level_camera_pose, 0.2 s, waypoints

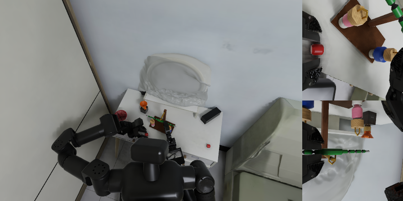R 76 1033 529, -23 -11 97, -6 -99 -12, 9. L -55 1161 507, 62 77 13, 20 0 -98, 35. Camera 1175, -1 82 57, 100 2 0
R519758382477489597494401488009 L486790377562577513520500402035

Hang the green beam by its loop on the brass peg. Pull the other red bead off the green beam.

R519759384477489597495401487000 L484785377562577514521500402036
